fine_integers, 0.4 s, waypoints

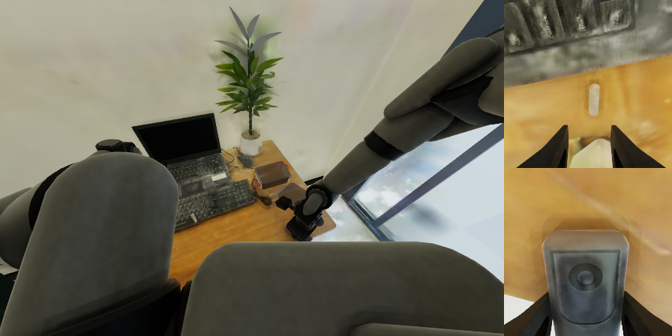R 271 -109 24, 1 0 -100, 65 -76 0, 45. L 492 535 57, -3 17 -98, -99 -17 0, 29. Base. Camera 64 58 569, 70 0 -72, 0 -100 0
27077,-10857,2376,-29474,-10862,-93,4485,49194,53492,5668,-23112,19486,2016,2886,0,0,0

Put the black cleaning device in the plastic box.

30051,-10145,8267,-29042,-11988,112,0,49125,53669,5538,-23152,19409,2017,2302,0,0,7
